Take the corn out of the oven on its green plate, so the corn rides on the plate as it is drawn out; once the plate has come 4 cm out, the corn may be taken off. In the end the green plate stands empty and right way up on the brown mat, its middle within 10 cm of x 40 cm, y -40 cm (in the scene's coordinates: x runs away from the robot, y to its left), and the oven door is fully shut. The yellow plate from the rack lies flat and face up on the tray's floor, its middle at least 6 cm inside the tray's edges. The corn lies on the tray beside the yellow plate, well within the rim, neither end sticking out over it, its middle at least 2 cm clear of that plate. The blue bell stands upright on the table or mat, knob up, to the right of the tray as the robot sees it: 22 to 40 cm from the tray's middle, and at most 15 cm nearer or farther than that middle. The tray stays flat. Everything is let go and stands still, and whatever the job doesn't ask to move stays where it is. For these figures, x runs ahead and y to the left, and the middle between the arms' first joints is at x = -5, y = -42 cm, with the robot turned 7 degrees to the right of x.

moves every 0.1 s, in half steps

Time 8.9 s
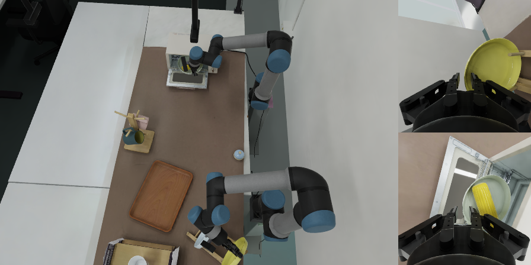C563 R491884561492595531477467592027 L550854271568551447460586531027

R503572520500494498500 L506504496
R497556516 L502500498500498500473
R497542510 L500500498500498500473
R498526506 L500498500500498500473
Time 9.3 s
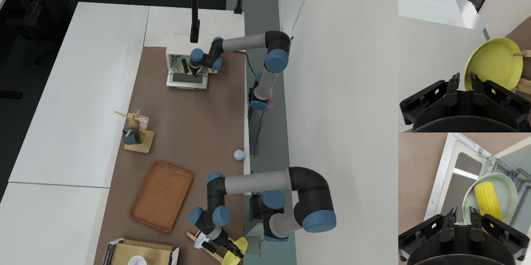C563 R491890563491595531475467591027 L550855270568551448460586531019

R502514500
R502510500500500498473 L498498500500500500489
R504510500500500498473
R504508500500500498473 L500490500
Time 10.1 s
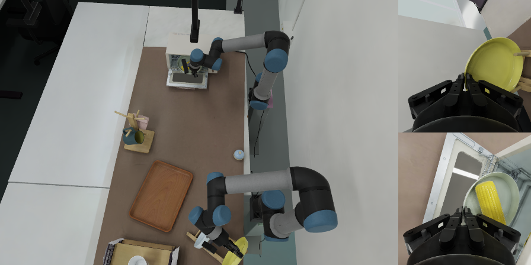C563 R491891563491595531475467591004 L551850270569551448460586531004

R502496494502500500500 L519364485
R501478478504500500496 L519366485
R497460460506500502496 L519376487
R496460430 L515410489
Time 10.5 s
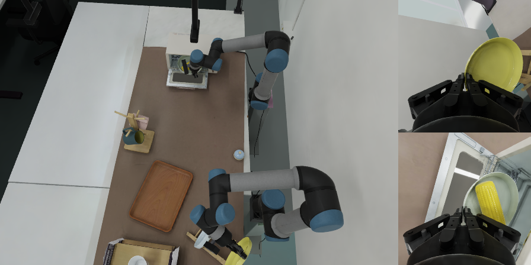C563 R491890561492594533475466591004 L553834268569551448460586531004

R492466406 L510440493
R493476420 L506470496
R494484442 L502492498
R494490466
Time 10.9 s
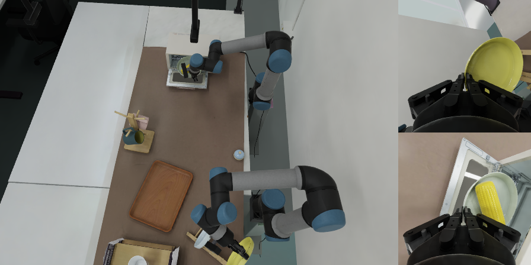C563 R491887552491594534475465590004 L553829268569551448460586531004

R495494484
R495494492
R496496496
R496496496
R496496498
R498496498
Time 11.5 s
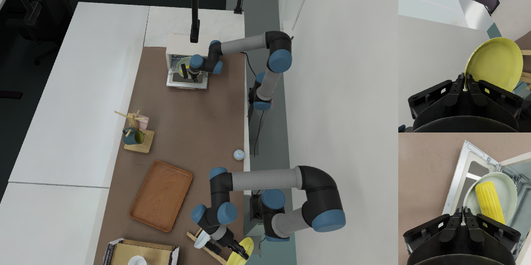C563 R491887550491594534475465590004 L553830267568551448460586531004

R498496498
hold
hold
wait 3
R497500452 L498486502521508519496
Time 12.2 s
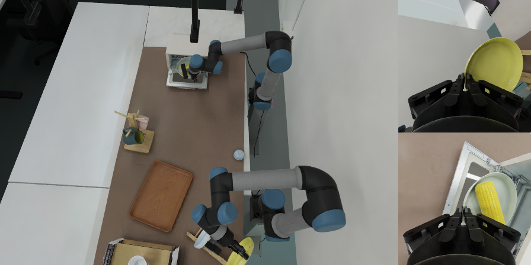C563 R490886550491594534475465590004 L554830267568551448460586531004

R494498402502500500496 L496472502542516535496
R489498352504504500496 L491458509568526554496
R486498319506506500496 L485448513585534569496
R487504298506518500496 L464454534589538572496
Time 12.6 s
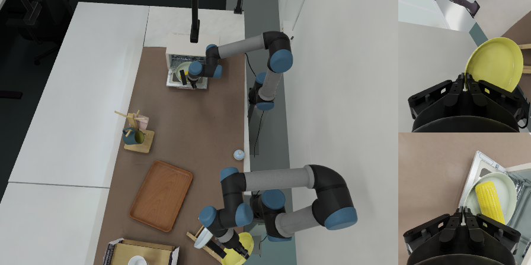C563 R489886535491593535477464590004 L553826268553574458449567554004

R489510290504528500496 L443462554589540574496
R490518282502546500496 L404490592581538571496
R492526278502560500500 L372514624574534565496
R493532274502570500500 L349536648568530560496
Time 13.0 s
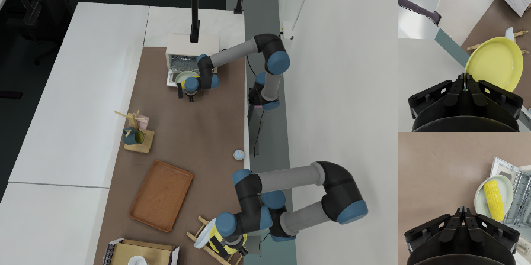C563 R487888510497593537492463592001 L544825278523596483445527579004

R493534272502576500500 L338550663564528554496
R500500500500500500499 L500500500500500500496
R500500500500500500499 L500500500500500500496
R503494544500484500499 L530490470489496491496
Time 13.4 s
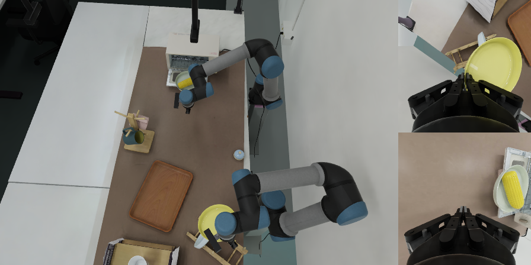C563 R486890494504593537508463592001 L535828286513599494447512584004

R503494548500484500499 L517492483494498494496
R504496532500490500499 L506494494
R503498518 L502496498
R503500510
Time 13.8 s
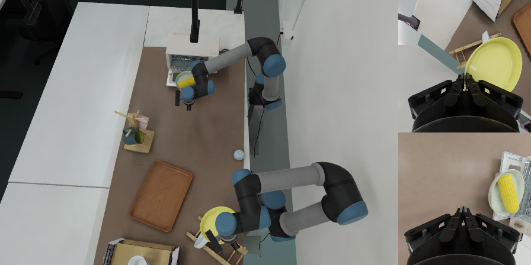C563 R486889499502593537503463593001 L537827285514599492447514583004

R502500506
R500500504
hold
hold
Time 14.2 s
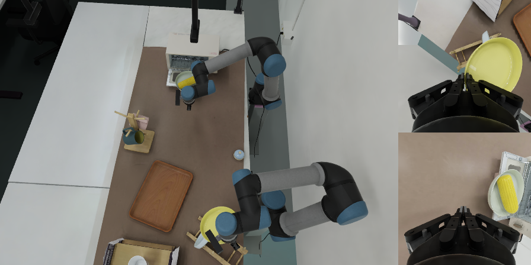C563 R487889499502593537502463593001 L537827285514599492447514583004

hold
hold
hold
R507494540498486500514 L464514536513506511496
R511490581496472500512 L430526571525510522496
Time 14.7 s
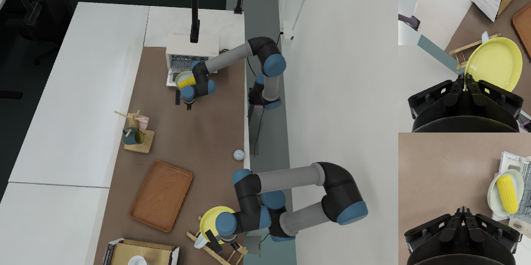C563 R487889501501593537501463593001 L536827286513599493447513584004

R516484621494458498526 L391544611540516533496
R519480647492450499526 L363556643551520541496
R519482639492452499519 L351572652551522539496
R518484625492456499513 L348582654546520537496
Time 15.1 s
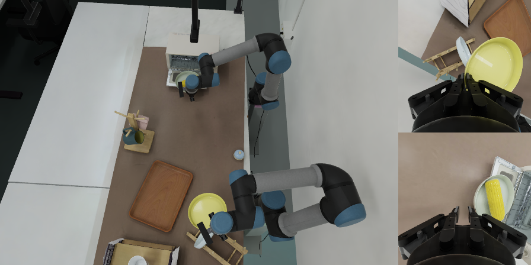C563 R489887516495594534484466593024 L521833300498599511453489587004

R514490587496470500507 L351598646538518530496
R510494555496480500500 L357610637529514522496
R506498526498490500500 L364624627521510515496
R502500504500498500500 L369636617513506509496
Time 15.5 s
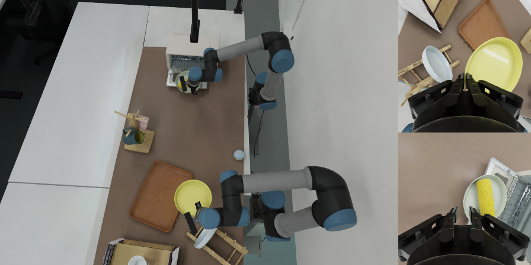C563 R490886524492595532475467591027 L503845316488596524460473588004

L375646610506504504496
R500502494 L378652604
R500502496 L380654602
L380656600
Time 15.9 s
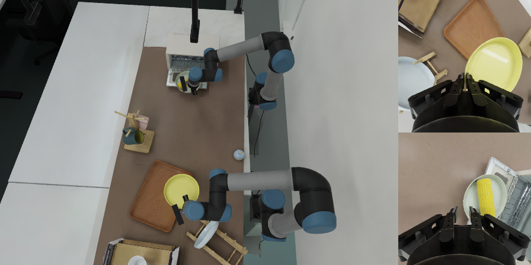C563 R490886524492594532475467591027 L487863329487596526461471587004

L380656600
L380654600
L384648596
L390642593
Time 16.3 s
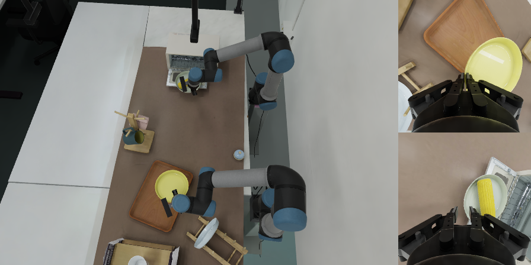C563 R490886524492594532475467591027 L473881340488596526461471587004

L407620578
L422600565
L449566543
L472536526
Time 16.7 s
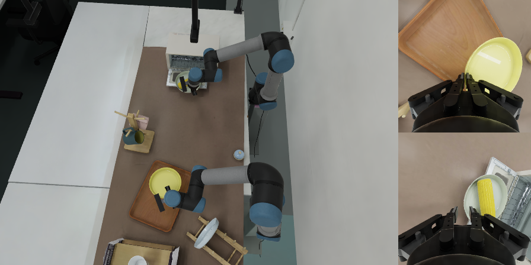C563 R490886524492594532475467591027 L463893348488596526461471587004

L487518513
L496506506
L498502504
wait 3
R497538512 L502534502
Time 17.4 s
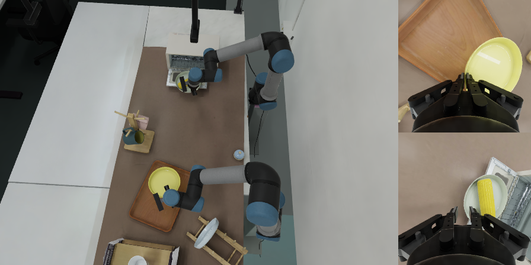C563 R490886524492594532475467591027 L462894349488596526461471588004

R492576525 L502564504498500498496
R490594529 L504588502
R492600531 L506602502
R496578524 L506586502
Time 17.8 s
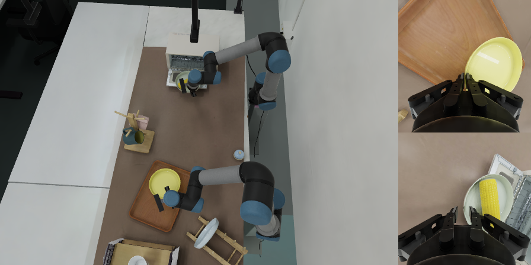C563 R489895527492594532475467591027 L462903350488596526461472588004

R497556518 L506568500
R501530510 L506546500
R502512504 L504532500
R502506502500500498473 L504518500500500500517
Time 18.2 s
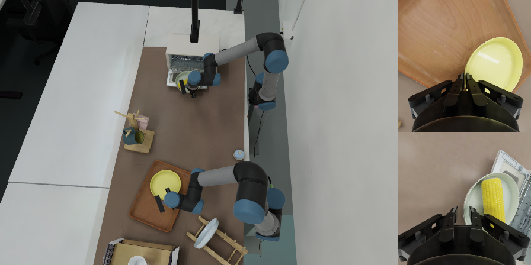C563 R488899528492594532475467591027 L462909350488596526461472588004

R502504500500500498473 L504510500500500500517
R502504500500500500473 L504504498500500500517
L504502498500500498517
R502502500500500500481 L506496498500500498505
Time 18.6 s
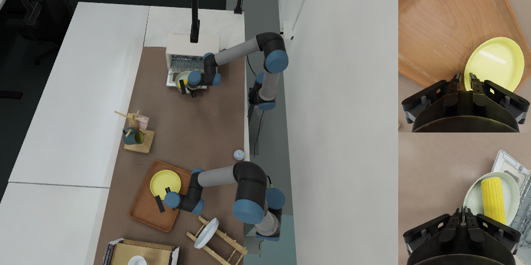C563 R488899528492594532475467591005 L462910350488596526461472588021

L506490496
R502498496 L507464490
R501492492 L509436481
R498472474504500500496 L510406473
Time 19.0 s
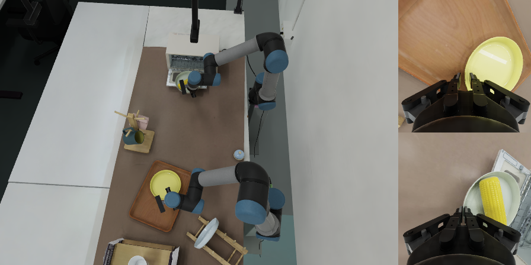C563 R489899528492594532475467591005 L463907349489596525461472588021

R497450456506500502496 L514384467
R494436436 L512388469
R493428420 L512400473
R494444434 L509432481
